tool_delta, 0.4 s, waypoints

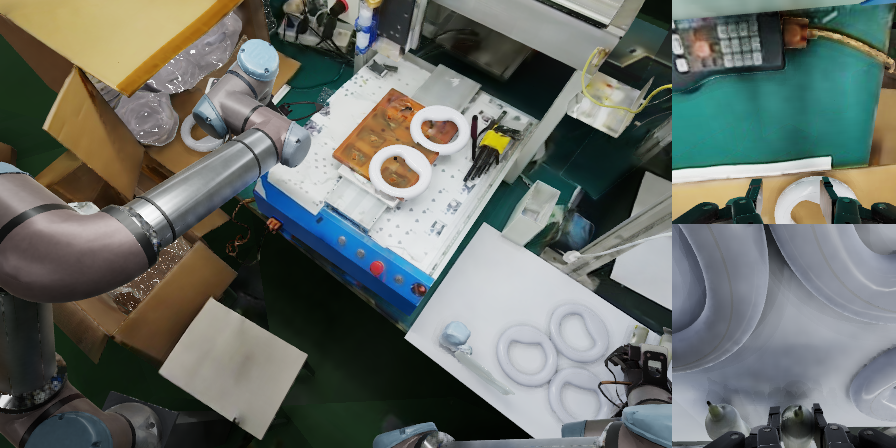R 674 969 112, 43 67 60, -81 0 59, 27. L -229 860 664, -28 93 24, -66 -1 -75, 49. Camera 994, 0 91 41, 100 0 0

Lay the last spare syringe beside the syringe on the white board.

R496503477501500499514 L499500500500500500499
